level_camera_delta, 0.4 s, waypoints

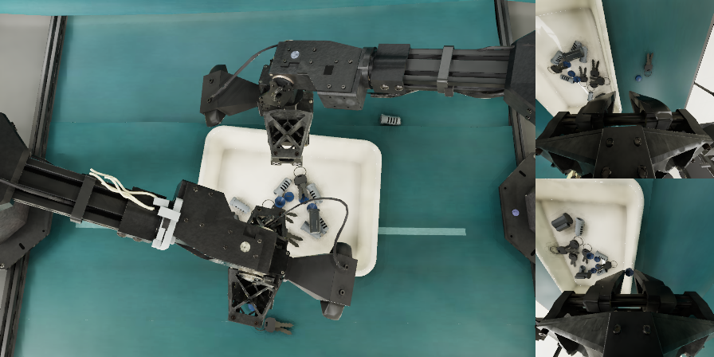R 25 719 297, 4 100 -1, 5 1 100, 18. L -27 714 76, -4 100 1, -22 0 -98, 28. Camera 797, -2 96 29, 100 2 0

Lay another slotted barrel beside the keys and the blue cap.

R485509576501503503493 L478487610499509498499
